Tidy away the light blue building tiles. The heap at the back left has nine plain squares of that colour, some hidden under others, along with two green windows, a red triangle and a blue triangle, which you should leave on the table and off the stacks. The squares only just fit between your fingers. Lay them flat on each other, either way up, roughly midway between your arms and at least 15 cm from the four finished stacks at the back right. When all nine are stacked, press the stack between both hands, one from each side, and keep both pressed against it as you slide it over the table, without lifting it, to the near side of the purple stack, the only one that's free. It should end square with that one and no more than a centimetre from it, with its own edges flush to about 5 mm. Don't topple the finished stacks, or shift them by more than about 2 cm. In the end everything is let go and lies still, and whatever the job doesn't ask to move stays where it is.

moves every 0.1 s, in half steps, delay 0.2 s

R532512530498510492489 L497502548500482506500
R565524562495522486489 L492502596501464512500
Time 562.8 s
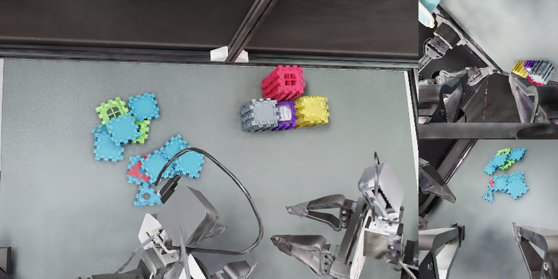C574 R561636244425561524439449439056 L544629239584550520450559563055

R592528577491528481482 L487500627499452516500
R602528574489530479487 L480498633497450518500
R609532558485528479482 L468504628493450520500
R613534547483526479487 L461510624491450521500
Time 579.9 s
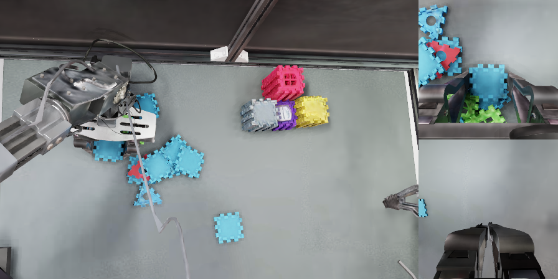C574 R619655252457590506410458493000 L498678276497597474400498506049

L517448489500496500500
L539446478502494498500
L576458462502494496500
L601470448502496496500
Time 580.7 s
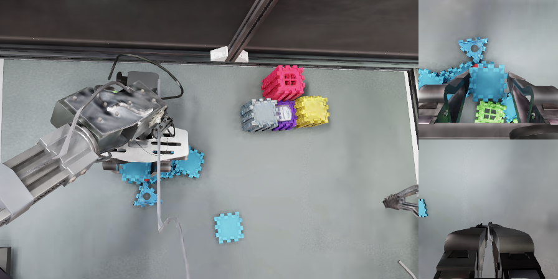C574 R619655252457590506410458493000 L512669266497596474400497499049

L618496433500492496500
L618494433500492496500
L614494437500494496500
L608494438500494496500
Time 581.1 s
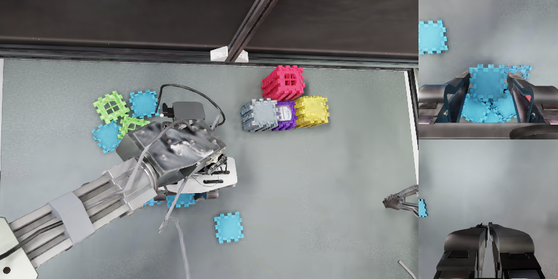C574 R619655252457590506410458493000 L532670255499597474400498494049

L591496447500496496500
L577498454500496496500
L556502465
L544506470
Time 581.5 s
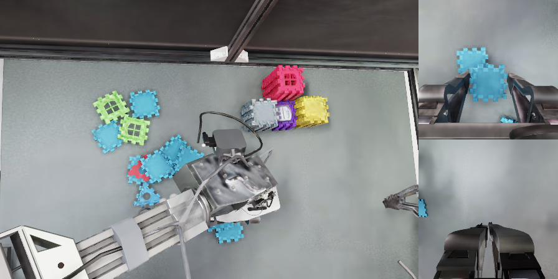C574 R619655252457590506410458493000 L548671245500597474400498491049

L525510481
L513512487
L508508492
L500508494
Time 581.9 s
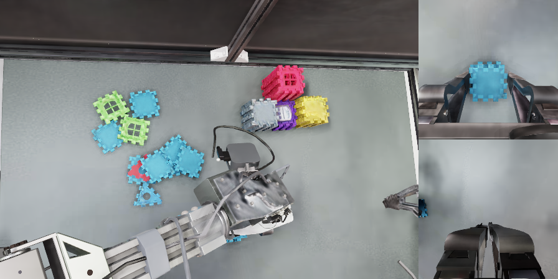C574 R619655252457590506410458493000 L554674241501597474401498490049

L496506494
L498506494
L498502494
L500498494
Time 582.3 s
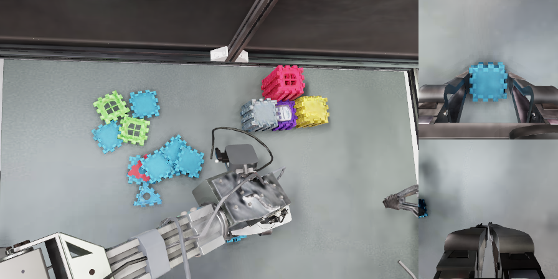C574 R619655252457590506410458493000 L554675241502597475401499489049

L500498492
L500498494
L502496494
L502496494
L502496496
L500496498
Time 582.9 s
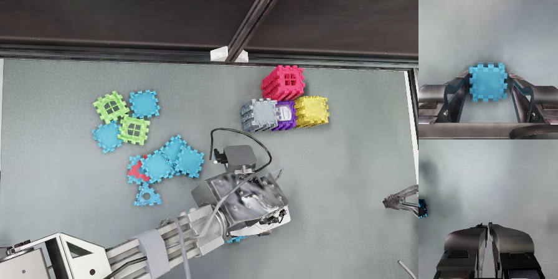C574 R619655252457590506410458493000 L554676241502597474401499489049

L500496500
L502496500
hold
L502496500
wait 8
L500498502500500500514
L498500502500500500507
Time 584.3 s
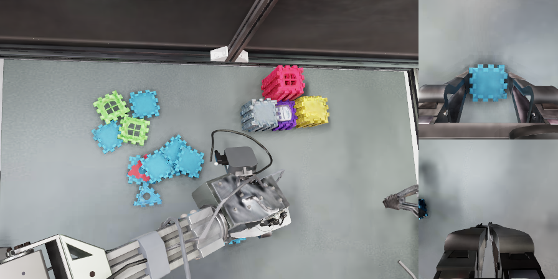C574 R619655252457590506410458493000 L554676240502597474401499489049

L500500502500500500505
hold
hold
hold
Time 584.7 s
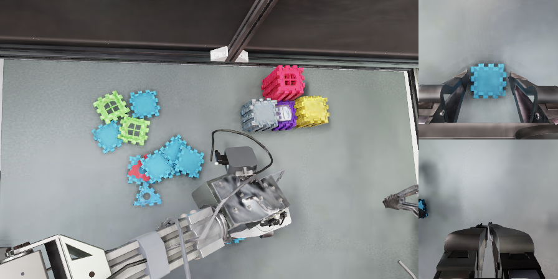C574 R619655252457590506410458493000 L554676240502597474401499489054

L498484502
L498466502
L487458525500496500500
L477458549
L459470582502492500500
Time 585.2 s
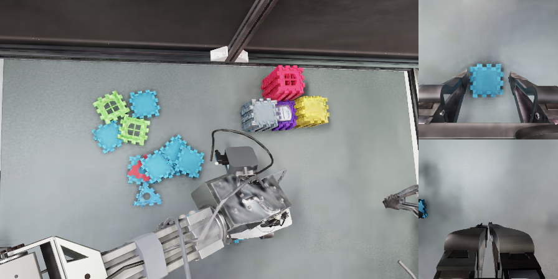C574 R619655252457590506410458493000 L553673240501597474400499490054

L444486605504490502500
L433498614502490504500
L429504612502490504500
L429506612502490504500
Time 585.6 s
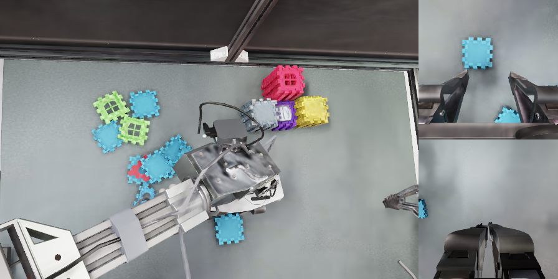C574 R619655252457590506410458493000 L546668252502597475401499487054

L429506612502490504500
L429506610500490504500
L431506612502490504500
L431510612502492504500
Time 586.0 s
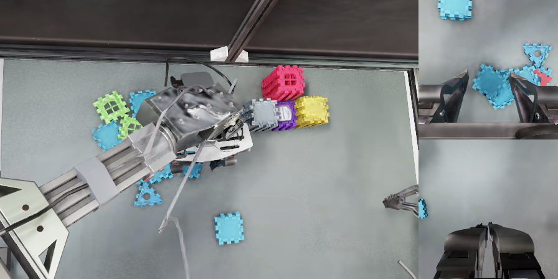C574 R619655252457590506410458493000 L534668271501597475402497482054

L433512612502492506500
L440514601500492504500
L447516587500492504500
L458518566500494504500
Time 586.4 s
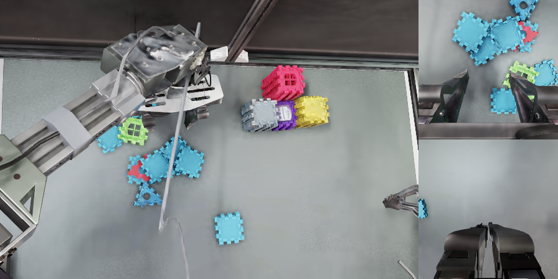C574 R619655252457590506410458493000 L523669289501597476403495478054

L467518550
L478522529
L483524515
L490524507
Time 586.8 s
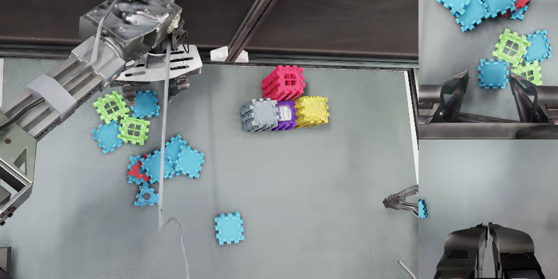C574 R619655252457590506410458493000 L515670299500597476403494475054

L490524501
L490522499
L490518501
L492516502
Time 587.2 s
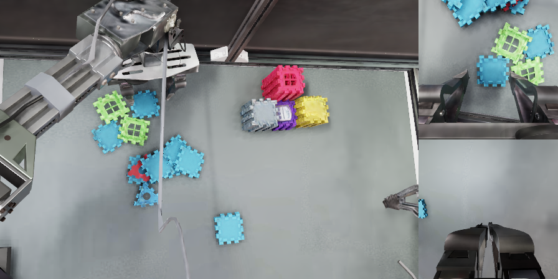C574 R619655252457590506410458493000 L515672300501597477403495476054

L492514502
L492514502
L492514502
L492512502
L494506500
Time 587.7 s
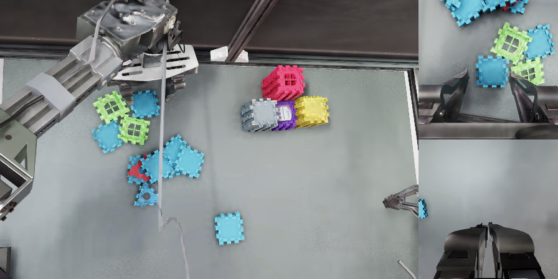C574 R619655252457590506410458493000 L514673300500597476403494476054

L498502500
L500502500
hold
hold
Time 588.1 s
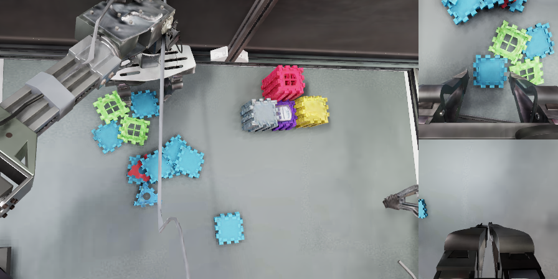C574 R619655252457590506410458493000 L514674300500597476403493475054

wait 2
L500506498
L498512498
L498512496
L498512496
L498512496496500500500
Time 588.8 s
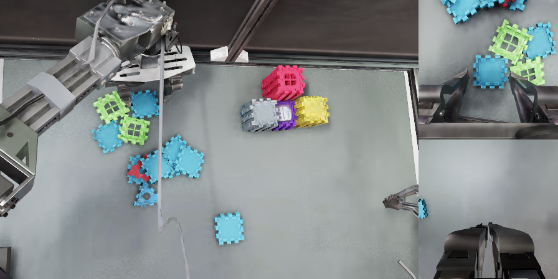C574 R619655252457590506410458493000 L514675300500597476403494475054

L498512494
L496512496496498502500
L496510496
L496510496
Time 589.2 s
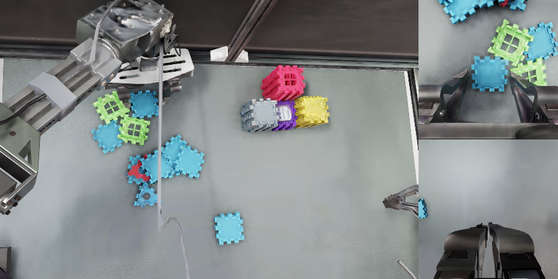C574 R619655252457590506410458493000 L513677300500597475403493475054

L498506498
L498504498
L498504498
hold
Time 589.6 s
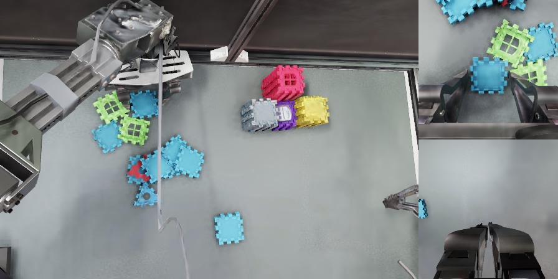C574 R619655252457590506410458493000 L513678299499597474403492475054

hold
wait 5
L500500500500500502488
L500500500500500500488
L502498500500500500492
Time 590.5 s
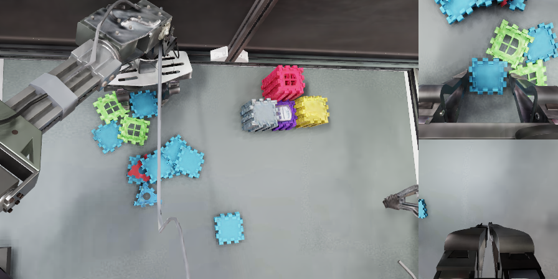C574 R619655252457590506410458493000 L513678299499597474404492475052

L502498500500500500494
L502498500500502500494
L502500502500502500494
L502482500500502500504
L502464502
L515444487
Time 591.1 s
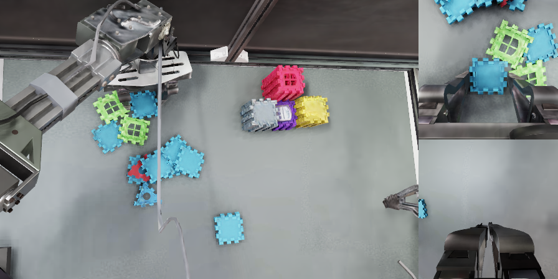C574 R619655252457590506410458493000 L513678299499596473404492475049

L530430474506504496500
L555440443506506494500
L575458414506510492500
L582478395504512494500
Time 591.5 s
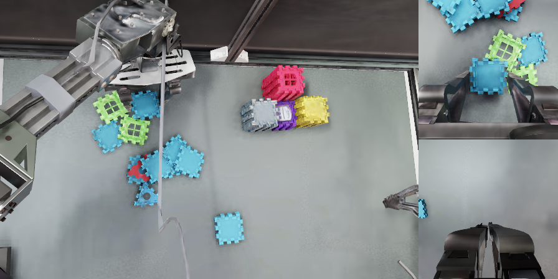C574 R619655252457590506410458493000 L514672296498596473404491475049

L585486391504512494500
L585488391504510494500
L582490393504508494500
L580490392504510494500
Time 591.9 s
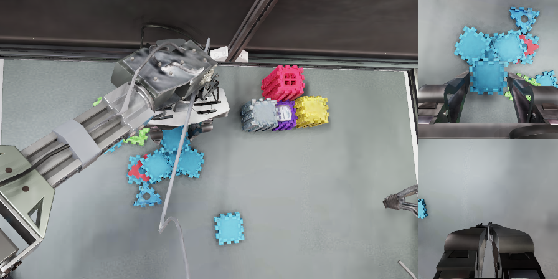C574 R619655252457590506410458493000 L528669280499597475402494480049

L580490392504510492500
L578492394504510492500
L576492396504508494500
L563496412504508494500
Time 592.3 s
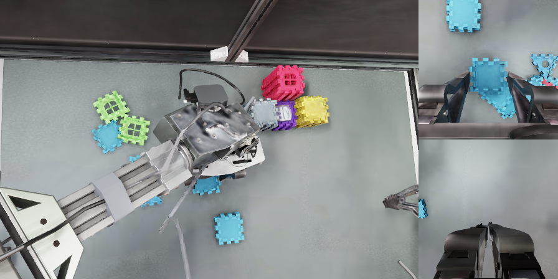C574 R619655252457590506410458493000 L544669260501598478401497485049

L556500427502508494500
L541506446502504496500
L530512460
L516516473
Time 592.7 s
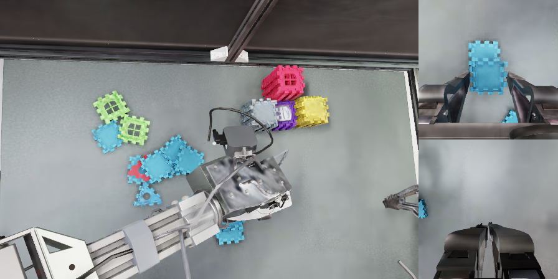C574 R619655252457590506410458493000 L552669247501598480401499488049

L507518482
L501518488
L495518490
L492516492
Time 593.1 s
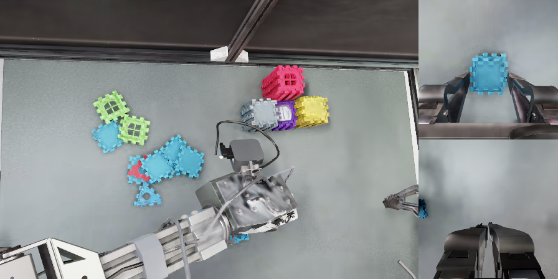C574 R619655252457590506410458493000 L554672244503598481401500489049

L495514490
L497508490
L496506492
L499504490
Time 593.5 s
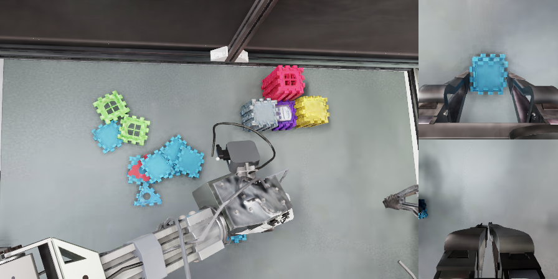C574 R619655252457590506410458493000 L554673243503598481401500488049

L498504492
L498504492
L498504494
L500502494
hold
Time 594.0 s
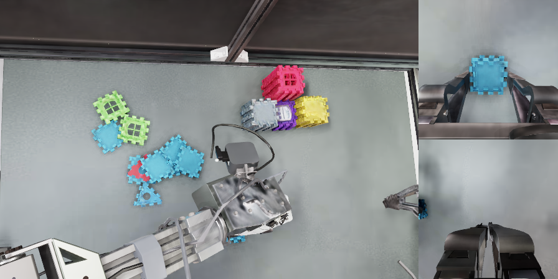C574 R619655252457590506410458493000 L554674243502598481401500488049

hold
hold
hold
L500498502500500500514
L500498502500500500507
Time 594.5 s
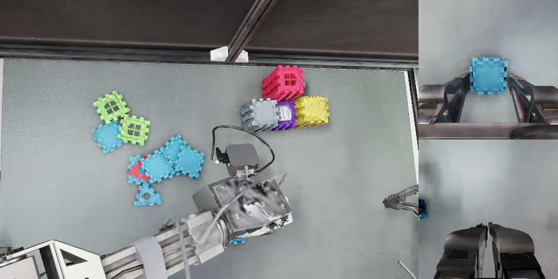C574 R619655252457590506410458493000 L554674242502598480401500489049

L500500502500502500505
hold
hold
hold
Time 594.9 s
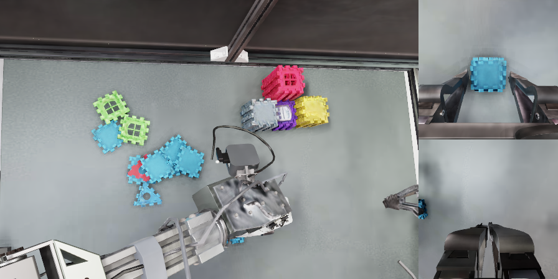C574 R619655252457590506410458493000 L554674242502598480401500489054

L500482502500498500500
L500464502500496500500
L495454516500480500500
L496446530500464500500
